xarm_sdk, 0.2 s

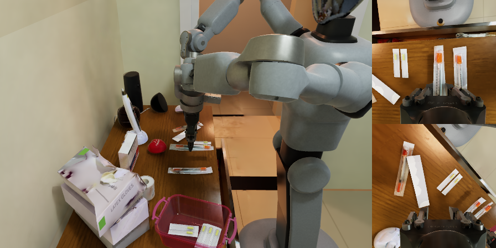R 432 -122 114, 7 45 -89, -64 70 30, 43. L 421 54 73, 1 -15 -99, 7 99 -15, 24. Camera 429 884 665, 1 -86 -51, -100 -1 0
right.set_servo_cartesian([431.7, -121.6, 113.7, 161.1, 20.0, -144.2])
right.set_gripper_position(358)
left.set_servo_cartesian([421.3, 53.7, 73.0, -171.3, 1.2, 176.2])
left.set_gripper_position(201)

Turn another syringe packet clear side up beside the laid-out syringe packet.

right.set_servo_cartesian([435.3, -132.8, 95.6, 172.2, 10.6, -136.2])
right.set_gripper_position(363)
left.set_servo_cartesian([423.8, 58.7, 34.6, -179.6, 0.2, 178.0])
left.set_gripper_position(0)
